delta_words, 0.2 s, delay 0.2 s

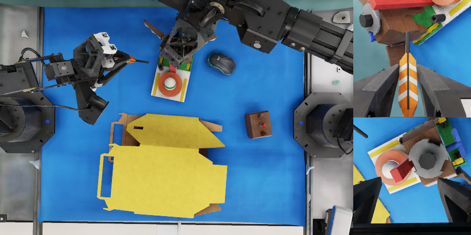R 11 523 181, -28 96 -2, 60 19 78, 59. L -129 535 149, 65 69 33, -54 72 -44, 17. Camera 722, 0 100 2, 100 0 0

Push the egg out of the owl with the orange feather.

R right 6 away 4 tipaway 1 ccw 16 tipleft 9 open 5 L right 21 down 6 near 9 tipaway 7 cw 13 tipleft 11 close 17
